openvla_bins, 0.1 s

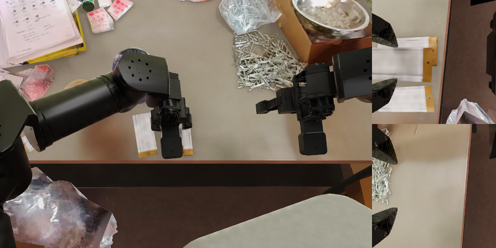R 253 -39 797, -2 12 99, -100 7 -3, 77. L -41 13 843, -1 32 95, -100 7 -3, 57. Camera 815, 0 -45 -89

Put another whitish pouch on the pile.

128 128 128 128 128 128 214 131 128 129 128 128 128 111
